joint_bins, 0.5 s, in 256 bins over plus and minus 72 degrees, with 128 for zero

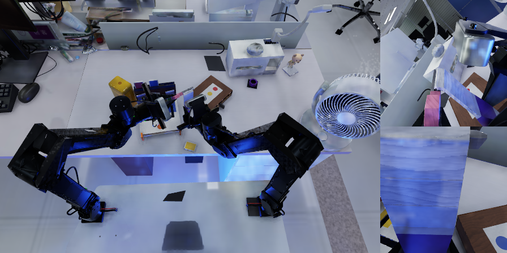R joints 42 97 33 52 16 3, 354 -34 117, 86 45 -24, 46 -89 0, 32. L joints -28 91 36 55 32 48, 340 19 201, 50 -87 -2, -61 -34 -72, 10. Camera -121 -16 832, 48 -2 -88, -3 -100 1

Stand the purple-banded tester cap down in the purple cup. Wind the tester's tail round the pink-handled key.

127 130 129 134 127 126 74 128 128 128 128 129 57 0
